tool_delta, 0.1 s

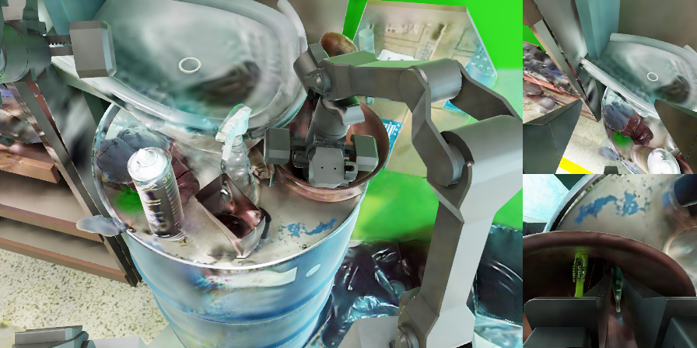R 102 654 461, -10 99 3, -99 -10 0, 9. L -264 388 455, -8 64 76, 99 0 11, 86. Camera 717, 2 82 57, 100 -2 0

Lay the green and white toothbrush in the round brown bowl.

R500500505499500500491 L500500500
